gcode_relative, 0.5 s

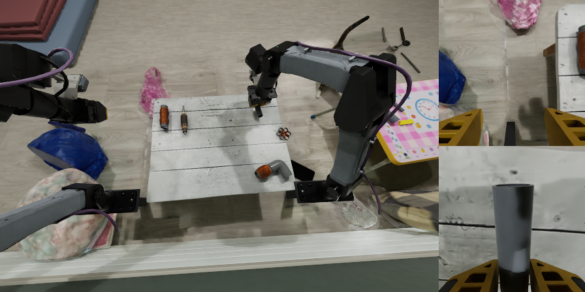R 369 -179 48, 4 1 -100, 12 -99 0, 22. L 255 385 182, 40 1 -92, 1 -100 -1, 50. Camera -24 14 615, 34 -4 -94, -5 -100 2

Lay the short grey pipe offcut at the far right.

T1 G91 G1 X-1.1 Y-0.2 Z-24.0 A0.0 B0.2 C-0.2 S0.0
T2 G91 G1 X0.0 Y0.0 Z0.0 A0.0 B0.0 C0.0 S50.9
